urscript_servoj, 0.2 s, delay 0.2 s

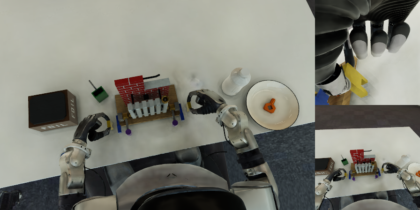R joints 6 -33 11 -9 -27 3 30, 269 -100 43, -6 70 -71, -100 -7 1, 21, tips -5 -73 136, -6 -108 136, 3 -76 82, 19 -75 79, 34 -83 75. L joints 27 30 4 -14 19 -3 -21, 226 178 44, 12 -70 -71, 99 17 1, 22, tips -10 79 132, -12 114 131, 1 81 78, 15 83 79, 31 83 74. Camera 83 26 718, 28 -2 -96, -8 -100 0
servoj([0.1093, -0.5699, 0.1881, -0.1646, -0.4689, 0.0570, 0.5223]) # right
rq_move(190) # right
set_thumb([-0.005, -0.073, 0.136]) # right
set_index([-0.006, -0.108, 0.136]) # right
set_middle([0.003, -0.076, 0.082]) # right
set_ring([0.019, -0.075, 0.079]) # right
set_little([0.034, -0.083, 0.075]) # right
servoj([0.4796, 0.5159, 0.0674, -0.2430, 0.3362, -0.0519, -0.3622]) # left
rq_move(190) # left
set_thumb([-0.010, 0.079, 0.132]) # left
set_index([-0.012, 0.114, 0.131]) # left
set_middle([0.001, 0.081, 0.078]) # left
set_ring([0.015, 0.083, 0.079]) # left
set_little([0.031, 0.083, 0.074]) # left

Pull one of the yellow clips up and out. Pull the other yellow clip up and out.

servoj([0.1188, -0.5579, 0.1946, -0.1318, -0.4669, 0.0336, 0.4999]) # right
rq_move(163) # right
servoj([0.4773, 0.5039, 0.0560, -0.2043, 0.3429, -0.0785, -0.3410]) # left
rq_move(164) # left
set_thumb([-0.010, 0.078, 0.132]) # left
